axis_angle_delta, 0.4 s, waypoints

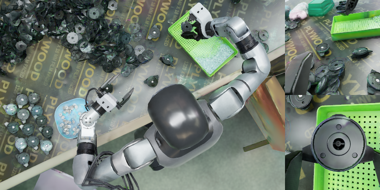R 270 -229 89, 43 38 -82, 21 -92 -32, 60. L 212 73 160, 26 -96 -10, -95 -24 -19, 62. Camera 83 85 1195, 6 -4 -100, -51 -86 1

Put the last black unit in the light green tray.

right position: 0.9 -2.8 -2.6; rotation: -0.97 -0.18 -0.19 18.7; gripper: 5.0
left position: 0.1 0.0 0.0; rotation: -0.65 0.75 0.16 0.1; gripper: 6.3
